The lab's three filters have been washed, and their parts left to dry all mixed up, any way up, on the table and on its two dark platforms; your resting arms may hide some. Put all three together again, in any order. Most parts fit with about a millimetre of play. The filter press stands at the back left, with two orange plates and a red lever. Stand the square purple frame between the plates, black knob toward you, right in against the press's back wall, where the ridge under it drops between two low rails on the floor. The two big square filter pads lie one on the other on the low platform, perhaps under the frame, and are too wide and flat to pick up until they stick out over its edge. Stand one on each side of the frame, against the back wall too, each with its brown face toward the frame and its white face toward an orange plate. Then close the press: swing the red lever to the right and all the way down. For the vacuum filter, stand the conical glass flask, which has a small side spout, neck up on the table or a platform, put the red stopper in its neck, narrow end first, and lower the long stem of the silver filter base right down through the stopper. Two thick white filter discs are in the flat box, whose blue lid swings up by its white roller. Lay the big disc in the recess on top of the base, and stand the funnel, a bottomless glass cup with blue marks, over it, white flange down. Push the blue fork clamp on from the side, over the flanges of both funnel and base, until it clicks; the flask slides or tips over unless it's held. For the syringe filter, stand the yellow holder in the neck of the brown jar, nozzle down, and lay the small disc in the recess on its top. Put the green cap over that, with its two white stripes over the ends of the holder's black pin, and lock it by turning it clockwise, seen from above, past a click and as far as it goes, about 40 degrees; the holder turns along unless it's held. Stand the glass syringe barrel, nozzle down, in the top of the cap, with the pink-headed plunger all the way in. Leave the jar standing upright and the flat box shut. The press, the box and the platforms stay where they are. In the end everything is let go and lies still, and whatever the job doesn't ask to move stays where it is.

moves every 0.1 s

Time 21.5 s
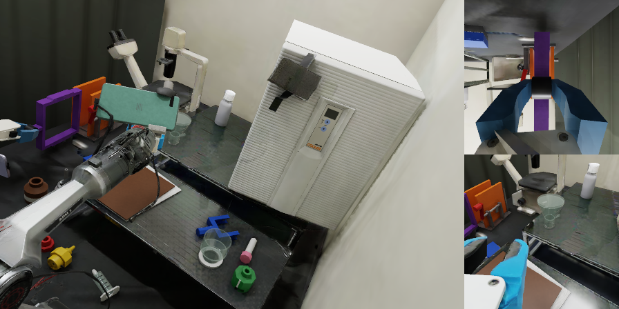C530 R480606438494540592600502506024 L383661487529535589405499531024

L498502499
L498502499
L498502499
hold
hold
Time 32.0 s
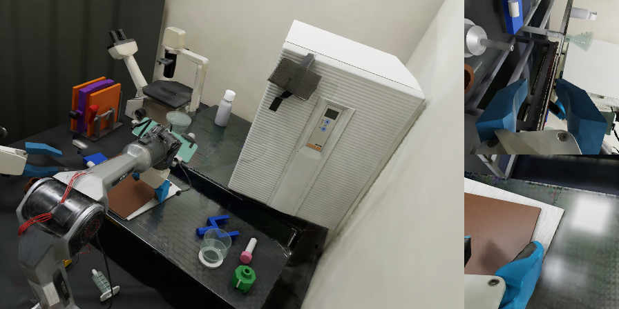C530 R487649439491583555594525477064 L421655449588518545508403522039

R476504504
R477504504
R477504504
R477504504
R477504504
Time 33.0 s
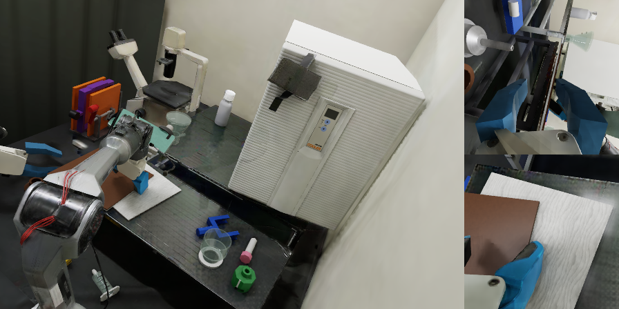C530 R473649442492583554594525477064 L421655449588518545508403522039

R506501498
R508497498
R509494497
R506488497
R504483498
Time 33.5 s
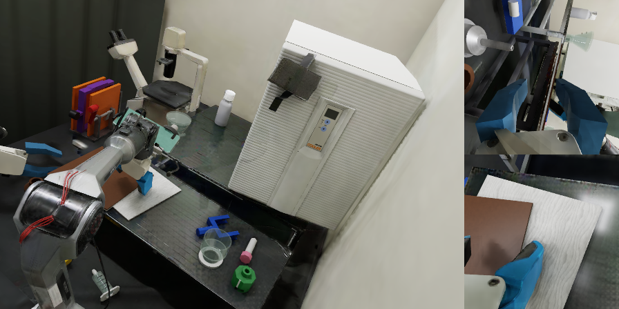C530 R476646441491584554594525476064 L421655449588518545508403522039

R501487499
R500493500
hold
hold
hold
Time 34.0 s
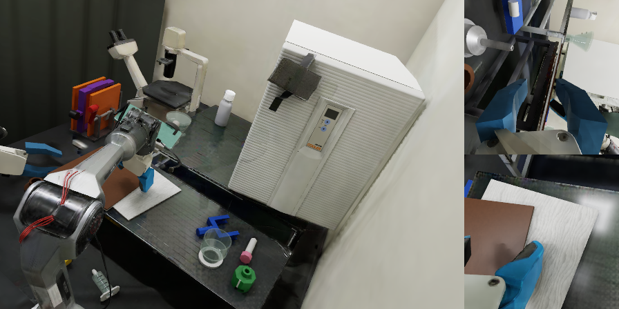C530 R476644441491584554594525476064 L421655449588518545508403522039

hold
hold
hold
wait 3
R500494500 L496496494503502500500
R499487500 L493491488506505499500
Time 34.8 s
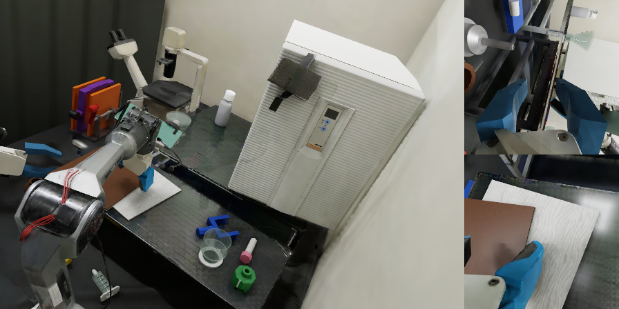C530 R476643441491584554594525477064 L421655448588518544509403521039

R494481498501501504500 L490488475508508499500
R489479497502502507500 L490486464509511499500
R488483497501503507500 L493489466507510500500
R486485497502503508500 L496494468506509502495
R486487497503503508500 L496498472505507503495
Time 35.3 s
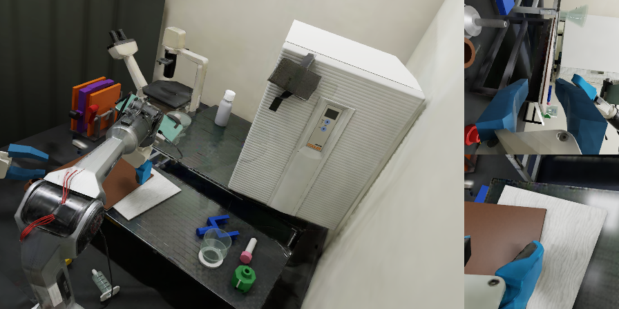C530 R472637441486582555591532475064 L417651437593514534511401510036

R486489497504502508500 L496500475504506503500
R488491496503502507500 L496501479503505503500
R490495496502502506500 L497501484503504503500
R492496497502502506500 L502500491502503502500
R493496497502502506500 L505499496
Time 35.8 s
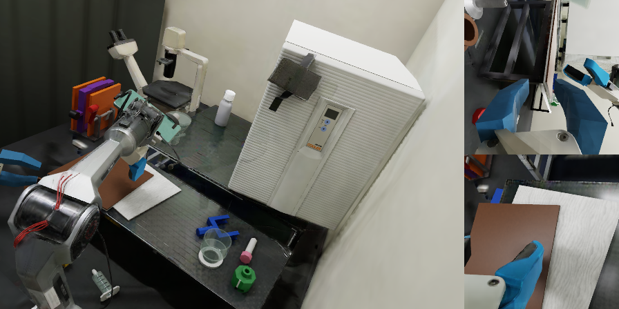C530 R468634440480579558588541475064 L417652429595517527515401506034

R494495497502502505500 L507498501
R494495497502502505500 L507497507
R494495496502502505500 L507497510502498500500
R495497497501502504500 L505496510502498500500
R497498498501502503500 L503497510
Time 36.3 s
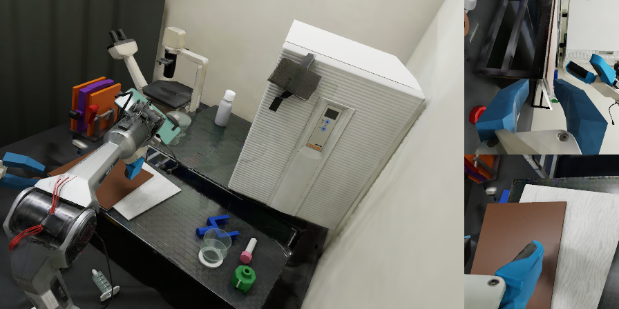C530 R466632439476577560585546475064 L420652427595516525516401505034

R498499498 L501496509502497500500
R499500498 L500496509502497500500
L499497509
L499496508
L499496508
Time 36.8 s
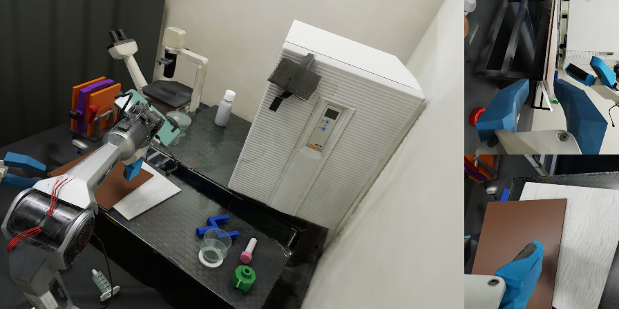C530 R466632438476577559584547474064 L420652428595517526516401505034

R500498501 L499496507
R500498501 L500497504
L500498502
hold
hold
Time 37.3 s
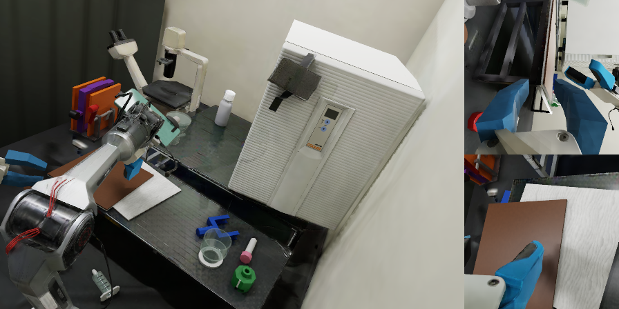C530 R466632438476576560584547474064 L420651430595516528516401504034

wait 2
L508500502
L515500503
L517500506
L515501508
L512501507
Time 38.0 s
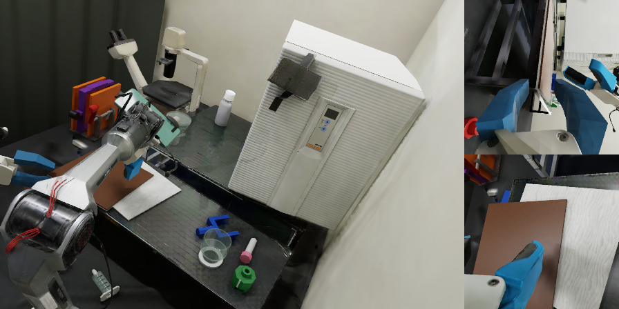C530 R466632438476576560584547474064 L426651431595516527515401504034

L509501505
L505501503
L502502502
L501502501
L501502500
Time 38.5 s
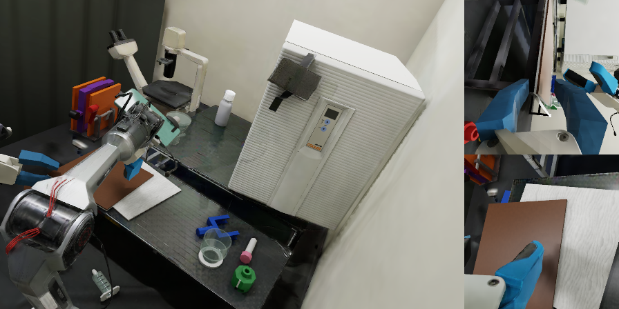C530 R466632438476576560584547474064 L427650432595516528515401504034

L501502500
L501502500
hold
L500501499500501500466
L500500499500501500466
L500499499500501500481
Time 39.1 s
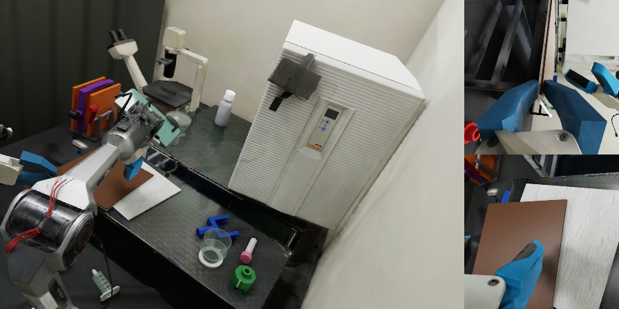C530 R466632438476576560584547474064 L427651432595516528516401504006

L501499498500501500495
L501499498500501499495
L501500498500501499495
L500489498
L499479498
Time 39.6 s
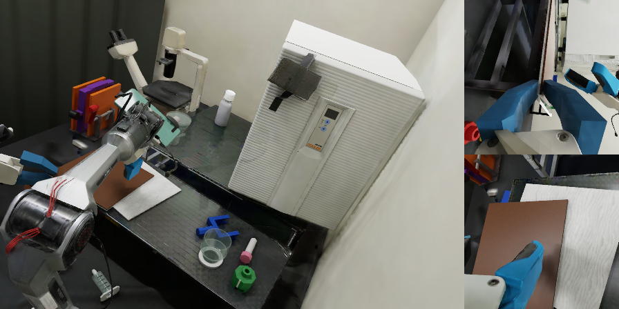C530 R466632438476576560584547474064 L428651432595517527516401505006

L496465505498498500495
L492450511499496499495
L482445532498486495495
L474448549496478493495
L464454559495472490495
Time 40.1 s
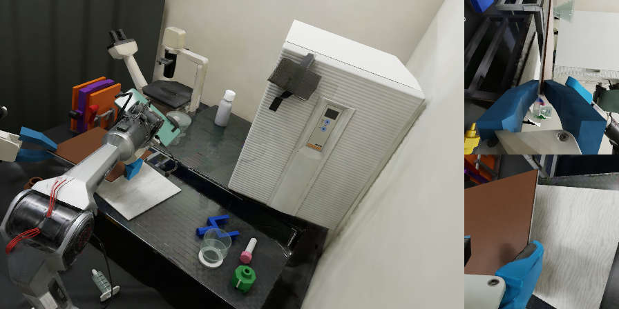C530 R466632438476576560584547474064 L423636441591517539514402511006

L457456564494469488495
L451454561494468485495
L448451557493469482495
L442449551492469478495
L438449547491469476495
